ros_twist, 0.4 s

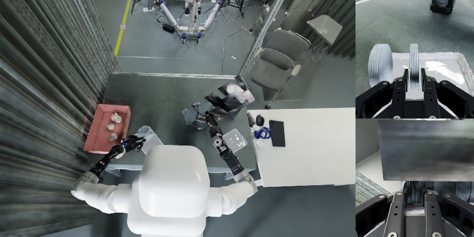R 510 -232 243, 96 29 1, 18 -58 -79, 23. L 388 202 72, 55 -67 -50, -78 -63 0, 24. Camera -15 -25 1223, 44 -1 -90, 1 -100 2

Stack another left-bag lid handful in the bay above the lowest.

right_twist: {linear: {x: 0.001, y: -0.001, z: -0.001}, angular: {x: 0.02, y: -0.02, z: 0.00}}
right_gripper: {position: 0.036}
left_twist: {linear: {x: 0.001, y: 0.000, z: 0.002}, angular: {x: 0.00, y: 0.00, z: 0.00}}
left_gripper: {position: 0.000}
